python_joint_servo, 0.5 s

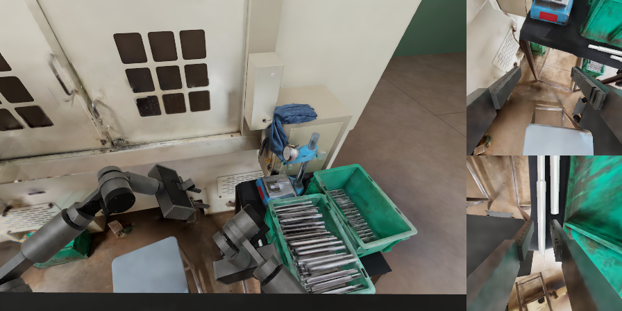R joints 119 -116 -125 -66 -22 114 25, 341 -99 49, 7 -35 -93, 17 -92 36, 20. L joints -107 -82 137 -106 -25 71 9, 546 90 143, 32 -56 -76, -87 -49 0, 60. Torso joints 666. Base. Camera 145 -1 773, 69 -1 -72, 0 -100 2
right.servo_j([2.081, -2.032, -2.185, -1.151, -0.380, 1.994, 0.443])
right.gripper.move(0.020)
left.servo_j([-1.874, -1.431, 2.393, -1.844, -0.440, 1.241, 0.151])
left.gripper.move(0.060)
torso.move(0.666)
base.move(0.000, 0.000, 0.000)

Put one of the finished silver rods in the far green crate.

right.servo_j([2.075, -2.003, -2.169, -1.069, -0.359, 1.897, 0.469])
right.gripper.move(0.015)
